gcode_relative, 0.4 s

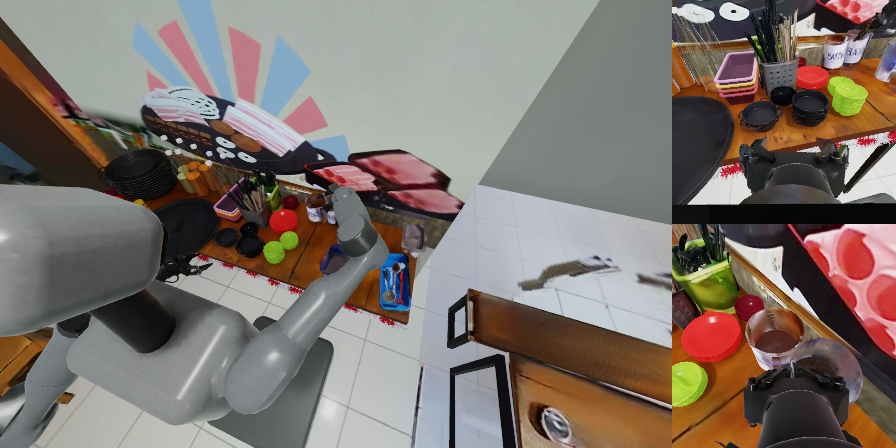R 743 -72 149, 43 44 -79, 77 -63 7, 6. L 294 344 124, 78 -19 -59, -23 -97 0, 89. Camera 12 -367 1018, 58 20 -79, 33 -95 0

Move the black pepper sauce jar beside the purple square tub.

T1 G91 G1 X-33.6 Y-13.6 Z0.9 A0.0 B-0.2 C-0.1 S0.0
